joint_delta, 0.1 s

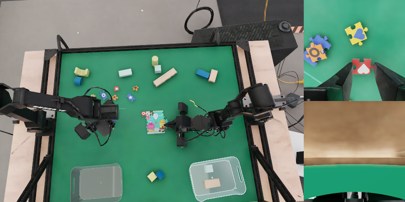R joints 11 116 21 68 15 8, -25 -73 10, 10 90 -43, -99 12 0, 0. L joints 0 92 49 -47 0 49, 0 213 28, 0 0 -100, -64 77 0, 24. Camera -204 -12 971, 29 0 -96, -5 -100 -1

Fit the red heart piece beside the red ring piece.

R501500499486500499500 L505550566484495561495
